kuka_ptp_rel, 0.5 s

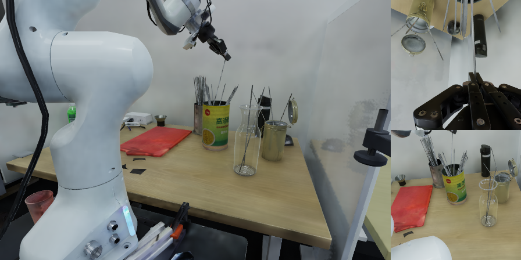R joints 29 9 -23 -106 -48 130 82, 693 -28 415, 42 -57 -71, 77 64 -5, 4. Camera -218 -335 386, 85 43 -31, 45 -89 0

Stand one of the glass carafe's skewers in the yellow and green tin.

PTP_REL {A1 0.12, A2 1.84, A3 0.07, A4 -4.11, A5 -3.88, A6 3.60, A7 6.64}
GRIP(0.4)
